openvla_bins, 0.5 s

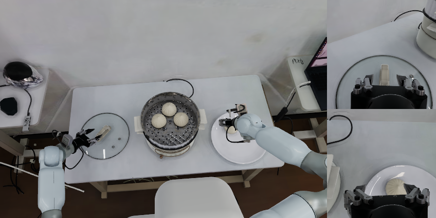R 336 58 1357, -5 -3 100, 99 -12 4, 89. L -357 127 1411, 48 -28 83, 81 51 -29, 57. Camera 1390, -2 -47 -88

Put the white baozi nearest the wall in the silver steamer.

149 144 158 128 128 128 255 128 128 128 128 128 128 159
